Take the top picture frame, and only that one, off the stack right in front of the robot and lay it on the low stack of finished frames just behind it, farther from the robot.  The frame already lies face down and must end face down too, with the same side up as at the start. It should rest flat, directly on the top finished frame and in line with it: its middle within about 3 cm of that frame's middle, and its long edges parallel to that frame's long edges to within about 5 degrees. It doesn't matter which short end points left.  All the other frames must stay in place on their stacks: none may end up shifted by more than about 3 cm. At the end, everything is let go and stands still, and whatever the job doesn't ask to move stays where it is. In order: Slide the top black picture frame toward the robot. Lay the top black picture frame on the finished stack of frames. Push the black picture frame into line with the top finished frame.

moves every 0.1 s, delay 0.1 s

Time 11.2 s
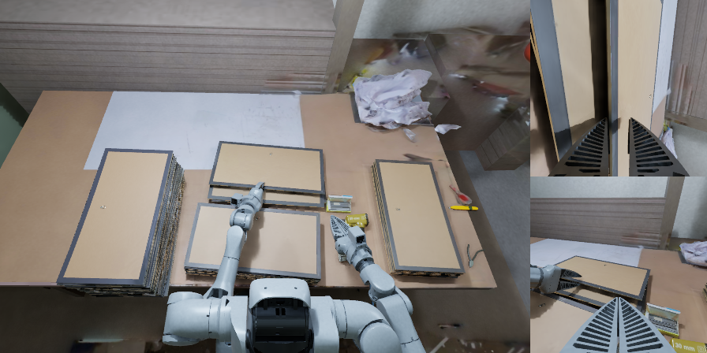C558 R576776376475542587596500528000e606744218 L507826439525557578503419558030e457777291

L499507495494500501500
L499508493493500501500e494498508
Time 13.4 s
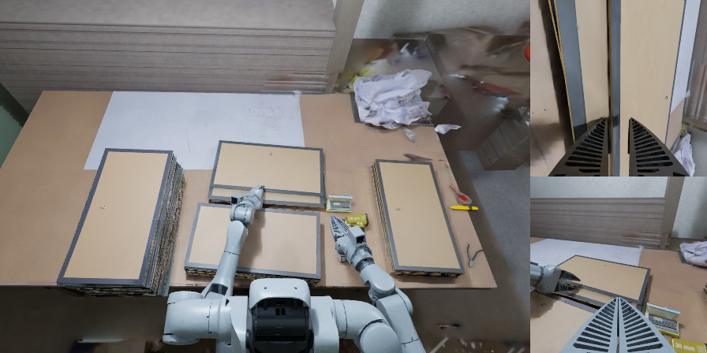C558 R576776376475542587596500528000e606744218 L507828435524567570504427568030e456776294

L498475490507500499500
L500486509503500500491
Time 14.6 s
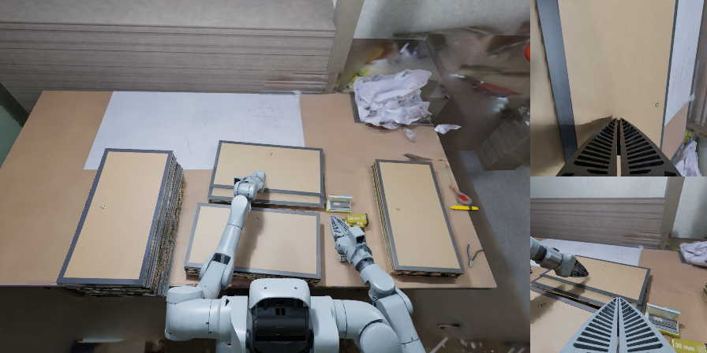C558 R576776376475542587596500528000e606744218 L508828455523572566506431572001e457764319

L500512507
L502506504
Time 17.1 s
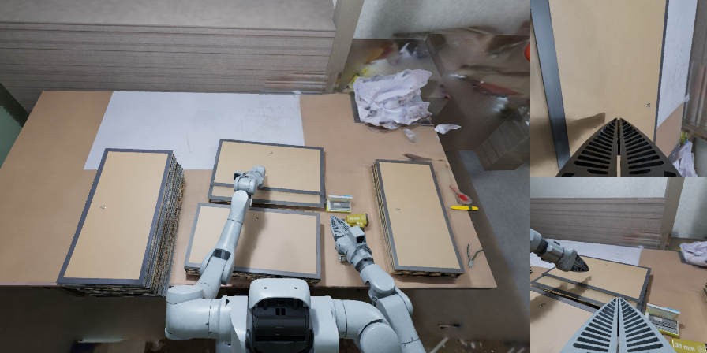C558 R576776376475542587596500528000e606744218 L508822458523571566506431572000e457762322

L501514504
L502529508
L503523505
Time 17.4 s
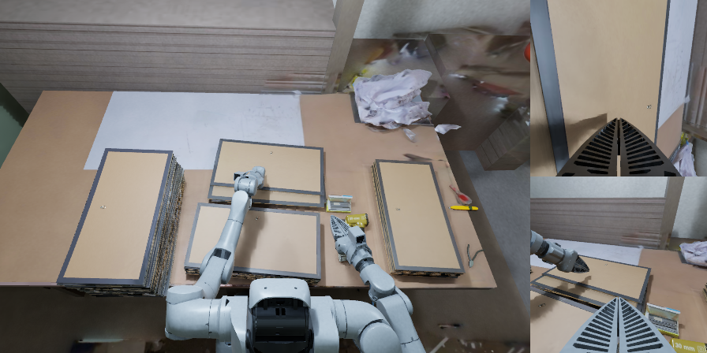C558 R576776376475542587596500528000e606744218 L507825460522571567506431572000e457762323

L504511501
L504507501
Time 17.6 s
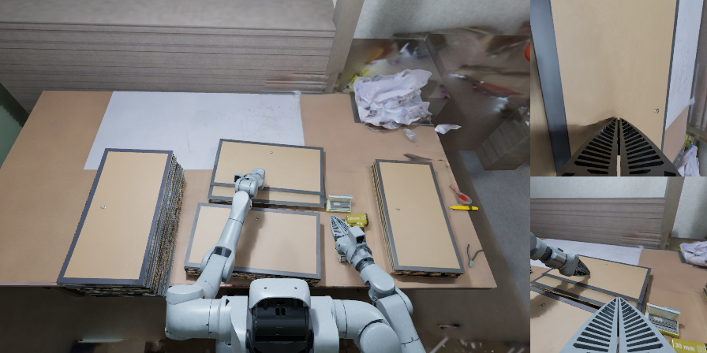C558 R576776376475542587596500528000e606744218 L507830460522572566506431572000e457761324

L503509500
L503509499
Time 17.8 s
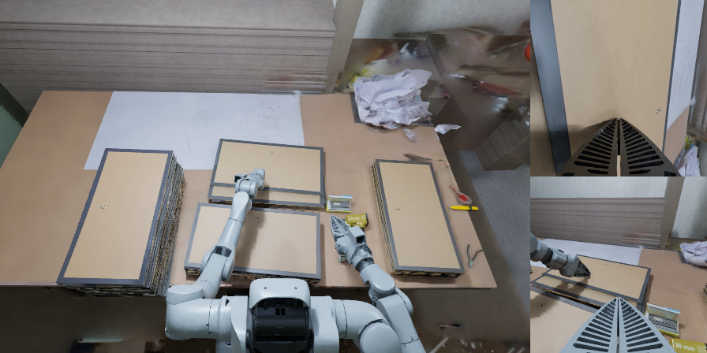C558 R576776376475542587596500528000e606744218 L508831460522572566506431572000e458760324

L503507497
L502509493e495501499
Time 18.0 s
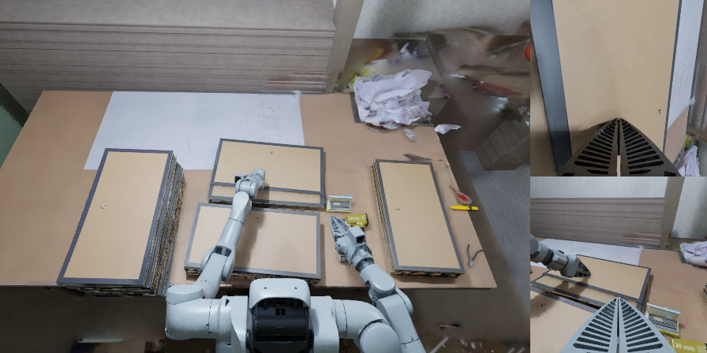C558 R576776376475542587596500528000e606744218 L508832461522571567506430572000e457760325

L501511487e493505493
L497513482
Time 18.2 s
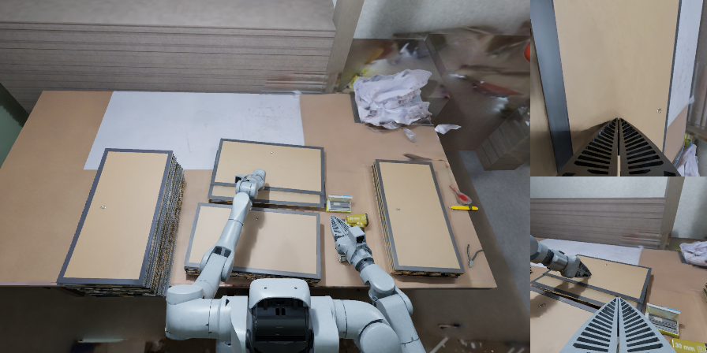C558 R576776376475542587596500528000e606744218 L509832460523570567506430571000e457761324

L496513479
L497512476497500500500
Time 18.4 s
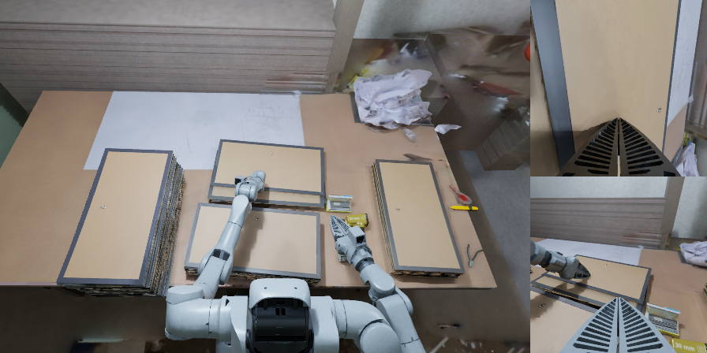C558 R576776376475542587596500528000e606744218 L508832458523570568506429570000e456763322

L497512475497500500500
L496512475
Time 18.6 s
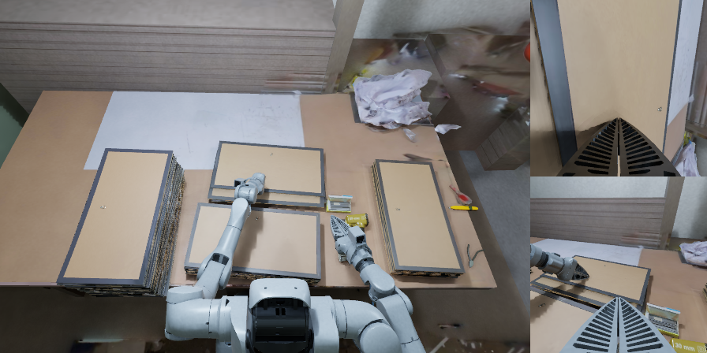C558 R576776376475542587596500528000e606744218 L508832454523570568505429571000e455765318

L496512476
L496512476
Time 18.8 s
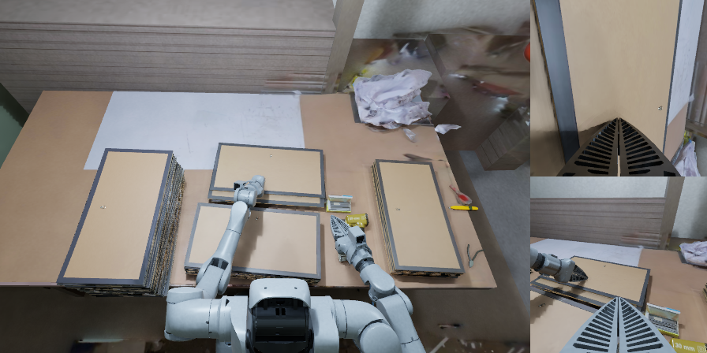C558 R576776376475542587596500528000e606744218 L508832452523570568505429571000e454767315

L496512475497500501500
L496512475
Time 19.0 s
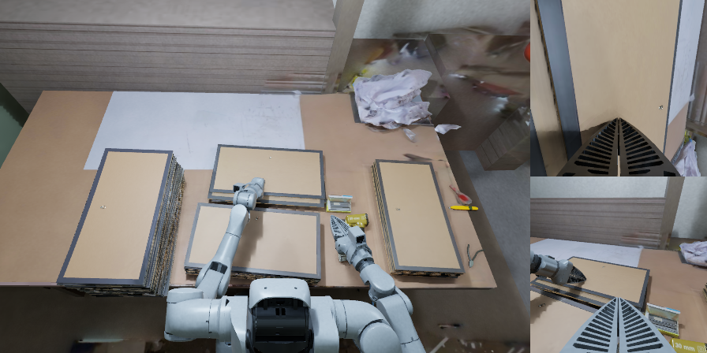C558 R576776376475542587596500528000e606744218 L507832449523570568505429571000e454769312

L496512476
L497512477
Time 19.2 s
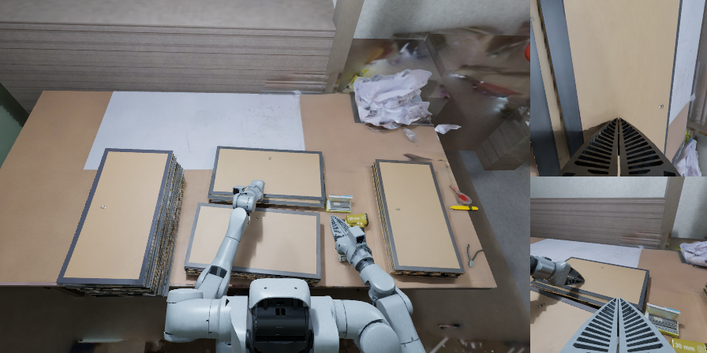C558 R576776376475542587596500528000e606744218 L507832445523570568506429571000e453770309

L497512480
L497512484
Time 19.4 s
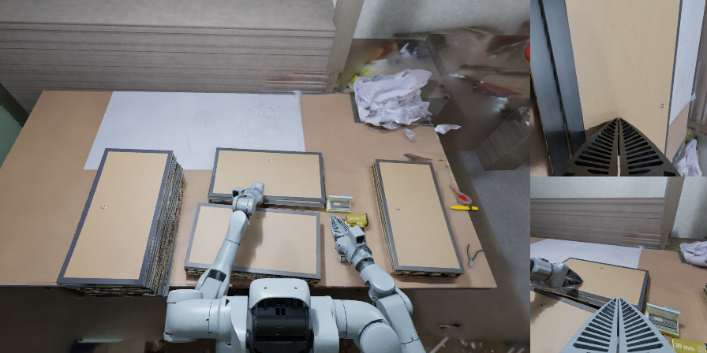C558 R576776376475542587596500528000e606744218 L507832443523570568506429571000e453771306

L498504491
L499496497
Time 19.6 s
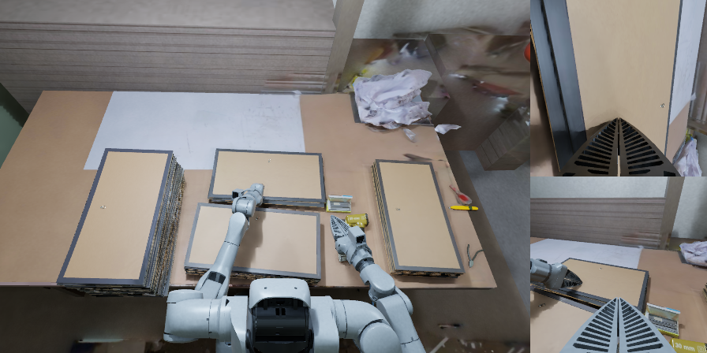C558 R576776376475542587596500528000e606744218 L506832441523570568506430571000e453772305

L500480499
L500465501
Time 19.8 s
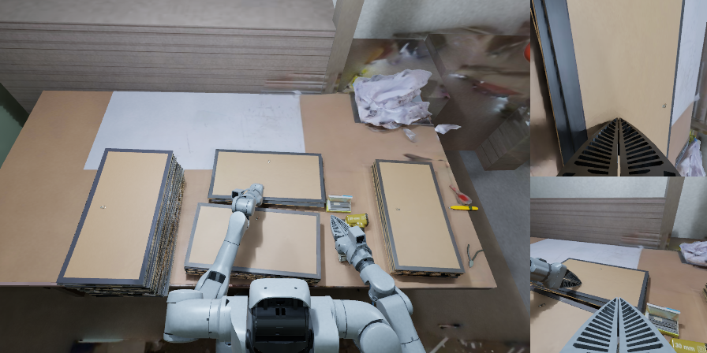C558 R576776376475542587596500528000e606744218 L506831440523572566506432573000e453772306

L501474503
L501490502
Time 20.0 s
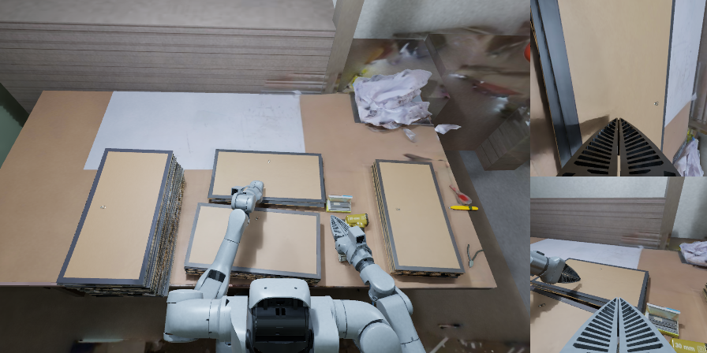C558 R576776376475542587596500528000e606744218 L506824440523572566506432573000e453771306

hold
hold
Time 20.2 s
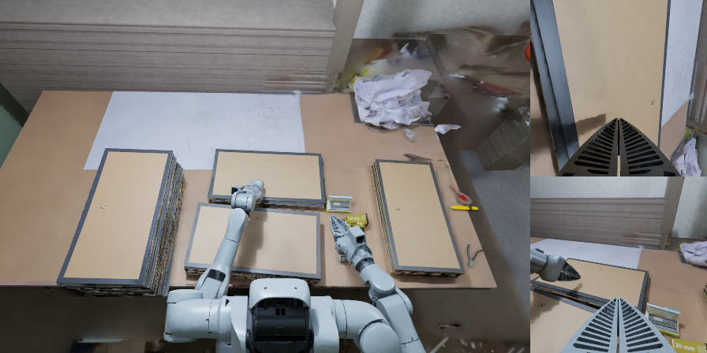C558 R576776376475542587596500528000e606744218 L506823441523572566506431573000e453771307

hold
hold
L500490495504500498515
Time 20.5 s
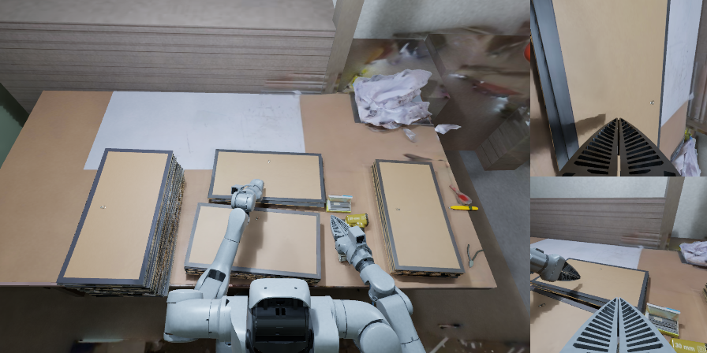C558 R576776376475542587596500528000e606744218 L506823441523572566506431573000e453771306

L500480491509500496515
L498474485513500495530
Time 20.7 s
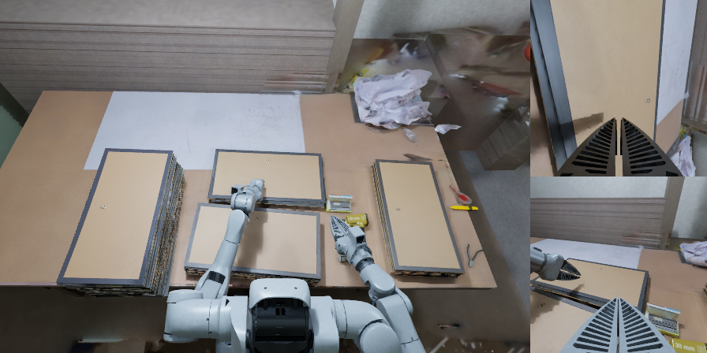C558 R576776376475542587596500528000e606744218 L506819440524568569505428569009e452773303

L498471480514500495524
L499473479513500495530
